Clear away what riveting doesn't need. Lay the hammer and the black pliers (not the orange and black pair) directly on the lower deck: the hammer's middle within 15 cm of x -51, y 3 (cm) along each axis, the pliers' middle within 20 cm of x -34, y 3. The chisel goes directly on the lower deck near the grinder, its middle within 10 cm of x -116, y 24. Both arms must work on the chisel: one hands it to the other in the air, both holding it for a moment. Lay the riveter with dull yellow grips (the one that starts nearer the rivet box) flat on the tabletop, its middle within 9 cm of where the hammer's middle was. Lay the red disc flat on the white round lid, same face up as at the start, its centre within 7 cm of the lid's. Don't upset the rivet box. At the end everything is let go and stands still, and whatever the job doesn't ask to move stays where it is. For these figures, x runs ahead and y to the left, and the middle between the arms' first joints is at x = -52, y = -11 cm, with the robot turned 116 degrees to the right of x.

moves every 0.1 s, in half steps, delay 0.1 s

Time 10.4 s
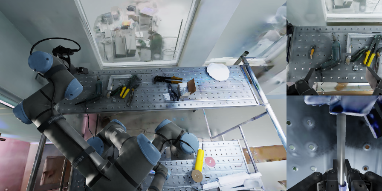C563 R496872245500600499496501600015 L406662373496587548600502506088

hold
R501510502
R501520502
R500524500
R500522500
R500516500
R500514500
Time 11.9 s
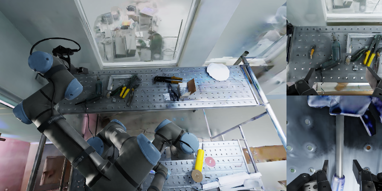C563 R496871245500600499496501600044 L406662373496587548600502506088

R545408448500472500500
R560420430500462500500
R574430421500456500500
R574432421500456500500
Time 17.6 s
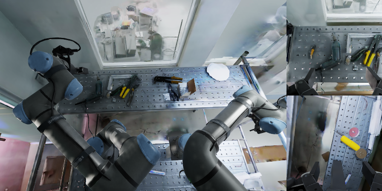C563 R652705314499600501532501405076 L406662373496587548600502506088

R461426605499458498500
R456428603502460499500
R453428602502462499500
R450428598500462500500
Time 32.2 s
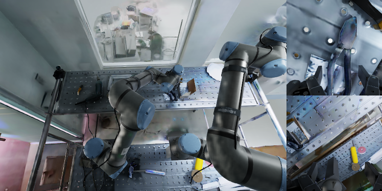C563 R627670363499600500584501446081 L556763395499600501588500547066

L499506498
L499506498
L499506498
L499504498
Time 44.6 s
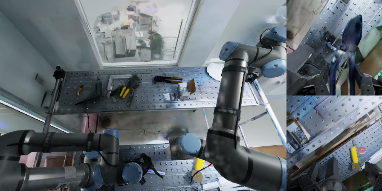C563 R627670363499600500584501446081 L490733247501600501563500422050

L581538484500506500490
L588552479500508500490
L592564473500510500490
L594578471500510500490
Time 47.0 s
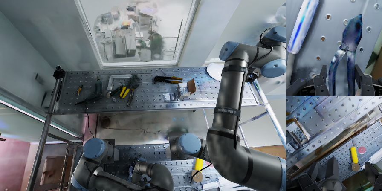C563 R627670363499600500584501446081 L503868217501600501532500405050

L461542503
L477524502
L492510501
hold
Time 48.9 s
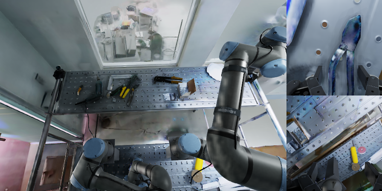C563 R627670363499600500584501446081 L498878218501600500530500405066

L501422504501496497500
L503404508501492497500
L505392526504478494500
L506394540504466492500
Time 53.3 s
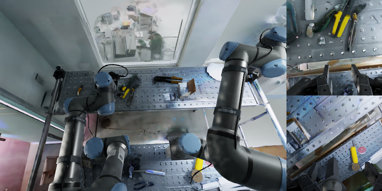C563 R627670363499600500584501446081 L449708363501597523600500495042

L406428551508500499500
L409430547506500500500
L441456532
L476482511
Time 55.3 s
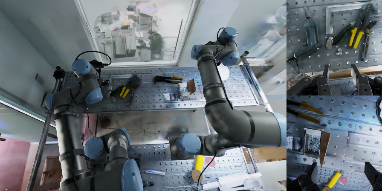C563 R604707409499600500594501534081 L433695371501596527600500495042

R374638594499414498500
R371640578497416499500
R372634563498418501500
R374628547498422501500
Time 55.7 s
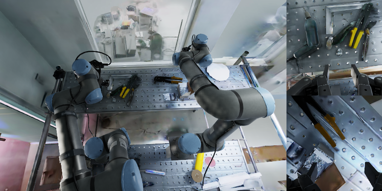C563 R584729423500600500567500574081 L433695371501596527600500495042

R382618533500428500500
R393608521500436500500
R409594511500446500500
R425576505500456500500
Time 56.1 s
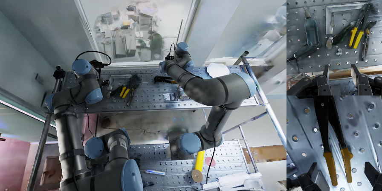C563 R561752429500600500525500597081 L433695371501596527600500495042

R445556500500466500500
R466536499500480500500
R487516498500492500500
R496506499
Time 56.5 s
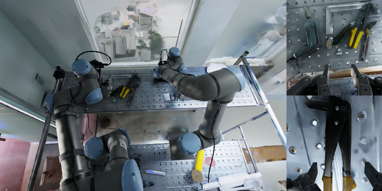C563 R553759429500600500510500600081 L433695371501596527600500495042

hold
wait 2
R501510497
R502518495
R504524492
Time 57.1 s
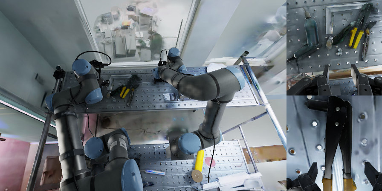C563 R553761429500600500510500600081 L433695371501596527600500495042

R504524494
R503524497
R502522499
R502518499
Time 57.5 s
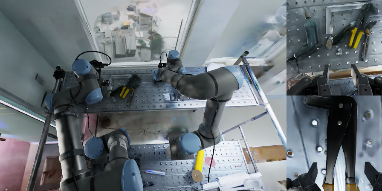C563 R553765428500600500510500600081 L433695371501596527600500495042

R502514499
R502510499498500501460
R502508499498500501460
R502504499500500500460
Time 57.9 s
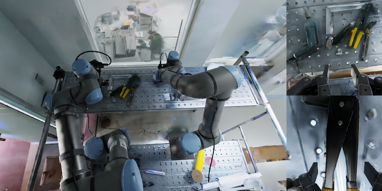C563 R553767428500600499509501600065 L433695371501596527600500495042

R502502499500500500460
R502502499500500500460
R502500499499500498460
R502500499500500500460
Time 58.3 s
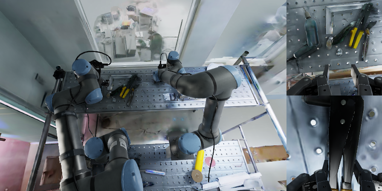C563 R553767428500600499509501600045 L433695371501596527600500495042

R502500499500500500460
R500490500
R500478500
R499448504
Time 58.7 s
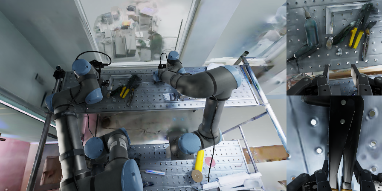C563 R554766428500600499509501600045 L433695371501596527600500495042

R500426511
R500398523
R501386532
R504372535500502500490
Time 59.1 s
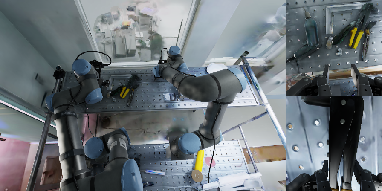C563 R554750431500600499509501600045 L433695371501596527600500495042

R511372530500506500490
R533374514502516499490
R551380499502524499490
R575394478502534499490
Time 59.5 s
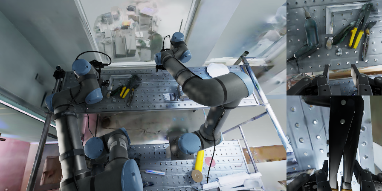C563 R558728434500600499517501598045 L433695371501596527600500495042

R584404468501538502490
R593414458501542502490
R592414459501542502490
R593416458502544499490
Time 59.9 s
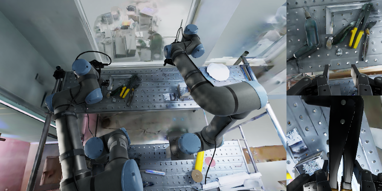C563 R574712427500600499541501591045 L433695371501596527600500495042

R593414458502544499490
R593416458502544499490
R593414458500542500490
R589420458500540500490
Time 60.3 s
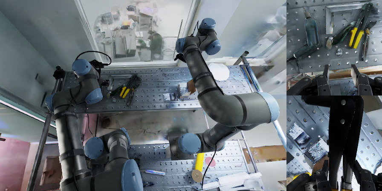C563 R591697419500600499565501576045 L433695371501596527600500495042

R585422459500540500490
R553452475503524501490
R523476492503510501490
hold
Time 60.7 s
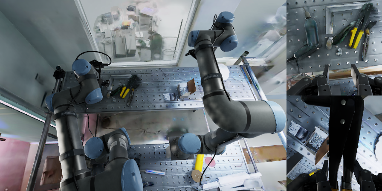C563 R601688414499600499577501564045 L433695371501596527600500495042

hold
hold
R502500499500504500490
R509508501500510500490
R520522502500518500490
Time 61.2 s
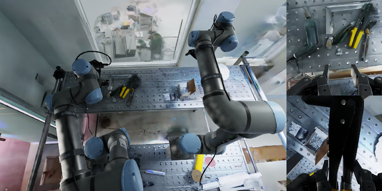C563 R602688414499600500578501562045 L433695371501596527600500495042

R531538504500528500490
R539552503500538500490
R546562503500546500490
R553572500500552500490
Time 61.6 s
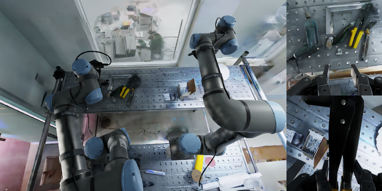C563 R608696415499600500590501544045 L433695371501596527600500495042

R560580496500560500490
R567586491500566500490
R571592483498570501490
R573596478498572501490
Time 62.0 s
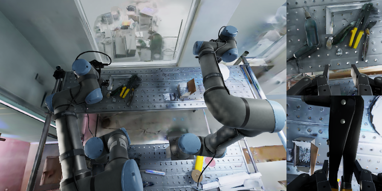C563 R620711414499600500600501505045 L433695371501596527600500495042

R573598472500574500490
R573598466499576498490
R573598459499576498490
R569596454498576501490
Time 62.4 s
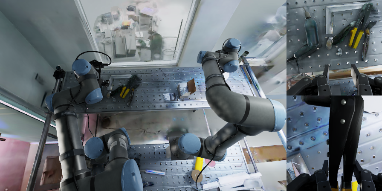C563 R633729408500600500591500458045 L433695371501596527600500495042

R565594451500574500490
R560588447500570500490
R555584446500568500490
R548576445500564500490
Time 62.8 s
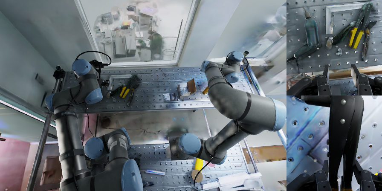C563 R643743400500600500567500426045 L433695371501596527600500495042

R541568447500558500490
R536560451500550500490
R530550458500544500490
R523542464500536500490
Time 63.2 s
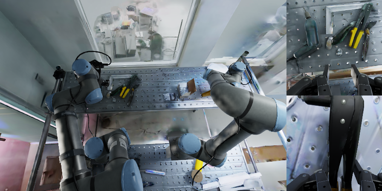C563 R651757390500600501533500406045 L433695371501596527600500495042

R515530471500526500490
R510520481500516500490
R505508490500508500490
R501504497
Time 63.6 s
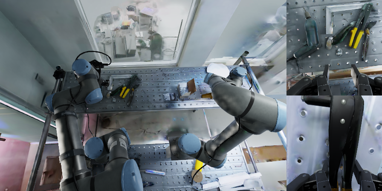C563 R653760387500600501521501402045 L433695371501596527600500495042

hold
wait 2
R499510498
R499520498
R499526498
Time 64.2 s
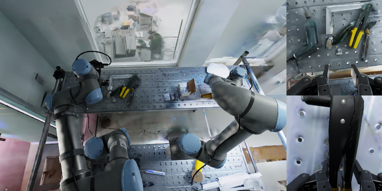C563 R653762387500600501521501402045 L433695371501596527600500495042

R500524500
R500520500
R500516500
R500510500500500500526
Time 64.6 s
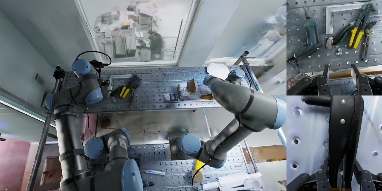C563 R653766387500600501521501402045 L433695371501596527600500495042

R500506500500500500526
R499504498500500500526
R499504498498500501520
R499486498498500501508
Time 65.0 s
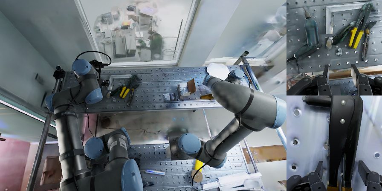C563 R653766387500600501521501402071 L433695371501596527600500495042

R500468500
R504438492501498502500
R505422485
R518414455498494507496
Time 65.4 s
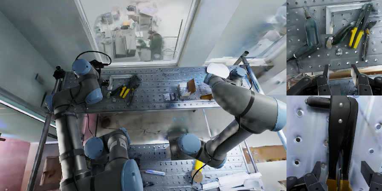C563 R654758385499600500521500402071 L433695371501596527600500495042

R528418429496492512500
R539424407495490517491
R538428404497490516495
R538430404496490514491
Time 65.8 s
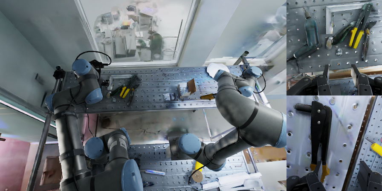C563 R659744371491600497527500404062 L433695371501596527600500495042

R538428404496488514500
R538428404495488515492
R540428403495488517500
R537432406495490515492
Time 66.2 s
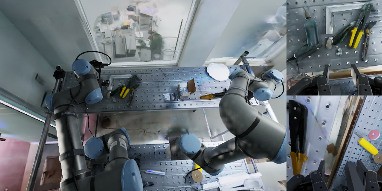C563 R666731353481598493534500406054 L433695371501596527600500495042

R534436411496492514500
R521460446499494509500
R509482478
hold
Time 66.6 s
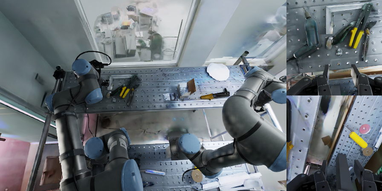C563 R671723342476597491538501407049 L433695371501596527600500495042

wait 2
R504510501
R520534497499496498500
R542570492497492499500
R561610480495486498500
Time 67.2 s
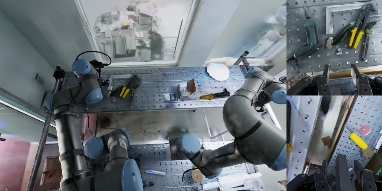C563 R674728341477597490540500408049 L433695371501596527600500495042

R574646469496482499500
R579678455496478499500
R579704436494476500500
R570728416492472501500
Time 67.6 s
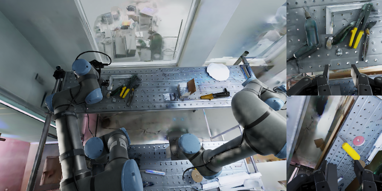C563 R688758334479597484551497414049 L433695371501596527600500495042

R555744393490470501500
R536754375491468503500
R512754356489468506500
R484750342488468508500
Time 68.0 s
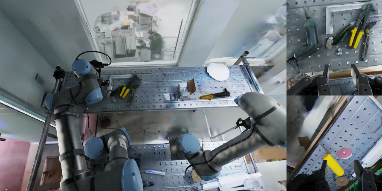C563 R696804313482595475567493426049 L433695371501596527600500495042

R457740333489468510500
R431722331489470512500
R411700332489470512500
R395674342489472512500
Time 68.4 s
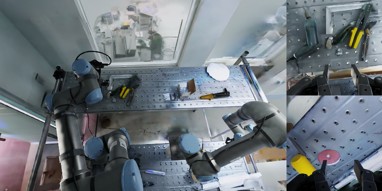C563 R686845282481592465581494442049 L433695371501596527600500495042

R386648354492474513500
R383622370492478513500
R388598389494480513500
R403572412493484511500
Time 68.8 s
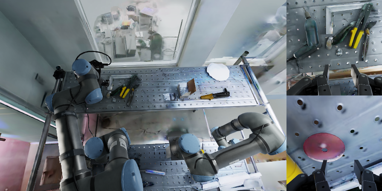C563 R666869258481588457589498455049 L433695371501596527600500495042

R426550435496488508500
R454528461498494505500
R479512482
R492502494
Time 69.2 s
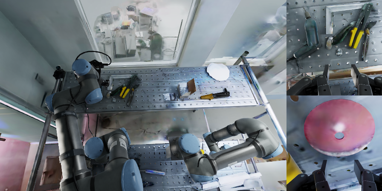C563 R656876249480587455592501460049 L433695371501596527600500495042

R497500499
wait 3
R497502499
R497504499
R497506499
R500506500
